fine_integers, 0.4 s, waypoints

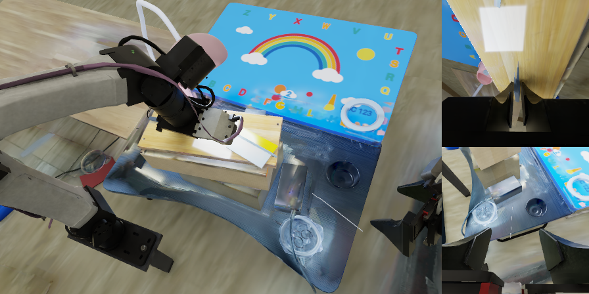R 232 -245 137, 33 88 -34, 92 -38 -9, 86. L 263 196 197, 25 2 -97, -97 1 -25, 13. Camera -34 -135 761, 40 34 -85, 37 -91 -19
23233,-24524,13681,-17982,-11185,-11810,8629,26322,19608,19725,-20690,20847,-2486,1264

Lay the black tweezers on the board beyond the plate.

24791,-25074,15369,-17725,-11563,-12905,8699,26211,19544,19504,-20783,20926,-2460,0
